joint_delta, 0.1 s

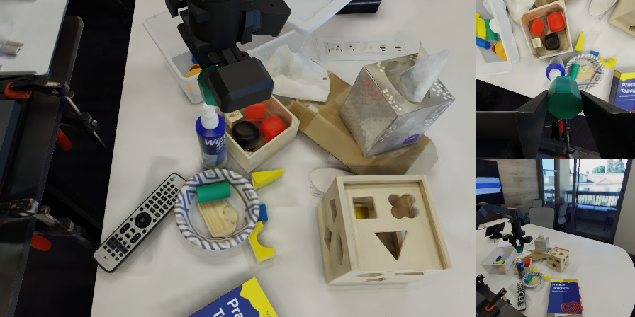R joints 4 119 98 -72 -1 -17, 385 27 256, -5 1 -100, 36 -93 -3, 36. Camera 395 -276 614, 3 45 -89, 100 -7 0

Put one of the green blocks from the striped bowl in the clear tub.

R592563522526499448494
